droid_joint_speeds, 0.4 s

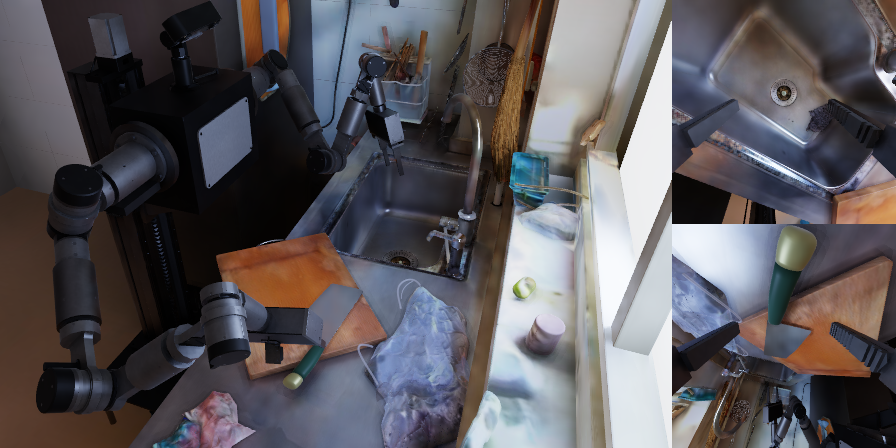R joints 151 -45 -109 -83 90 114 111, 398 -331 88, 9 56 -83, -98 -12 -18, 92. L joints -134 -115 83 -125 44 143 -7, 392 393 94, 29 -1 -96, 60 -77 20, 92. Camera 701 -946 822, -28 78 -56, 94 34 0

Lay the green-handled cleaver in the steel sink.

[0.09, 0.05, -0.17, 0.28, 0.16, -0.16, 0.44, 0.00, 0.00, 0.00, 0.00, 0.00, 0.00, 0.00, 0.00, 0.00]
